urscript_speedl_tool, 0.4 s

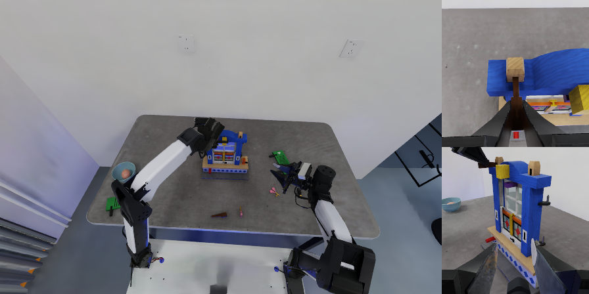R 233 647 419, -80 14 59, 59 3 80, 32. L -47 597 529, 2 71 70, 100 0 -3, 10. Camera 890, 1 77 64, 100 -1 0

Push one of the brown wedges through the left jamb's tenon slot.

speedl(in_tool([0.000, 0.000, 0.000, 0.00, 0.00, 0.00]), a=5) # right
rq_move(163) # right
speedl(in_tool([0.014, -0.001, 0.018, 0.00, 0.00, 0.00]), a=5) # left
rq_move(255) # left
